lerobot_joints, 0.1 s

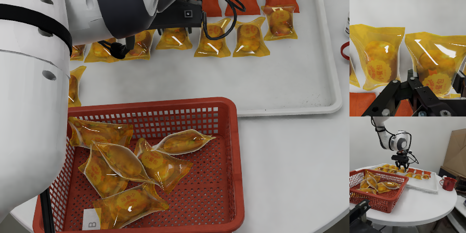R joints 10 68 -7 -71 9 151 -7, 786 62 46, 22 1 -97, -13 99 -1, 49. Camera -97 -209 855, 61 21 -76, 19 -97 -12
{"j1.pos": 9.5, "j2.pos": 67.7, "j3.pos": -7.1, "j4.pos": -70.7, "j5.pos": 9.2, "j6.pos": 151.4, "j7.pos": -7.3, "grip.pos": 55}

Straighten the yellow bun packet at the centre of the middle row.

{"j1.pos": 9.5, "j2.pos": 70.7, "j3.pos": -7.4, "j4.pos": -67.0, "j5.pos": 9.0, "j6.pos": 149.5, "j7.pos": -6.9, "grip.pos": 10}
